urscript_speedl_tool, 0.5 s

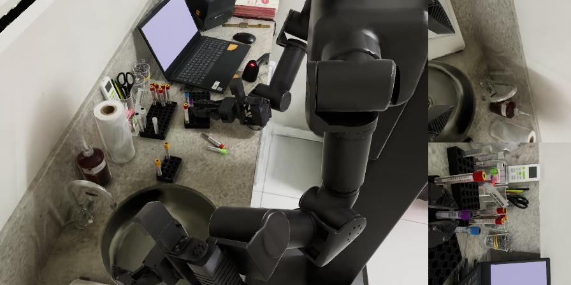R -72 883 973, -91 23 33, 34 0 94, 19. L -172 691 336, -69 58 44, 55 1 84, 103. Camera 932, 0 74 67, 100 0 0

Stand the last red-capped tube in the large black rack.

speedl(in_tool([0.001, 0.002, -0.043, 0.01, 0.00, 0.00]), a=5) # right
rq_move(196) # right
speedl(in_tool([0.000, 0.000, 0.000, 0.00, 0.00, 0.00]), a=5) # left
rq_move(0) # left
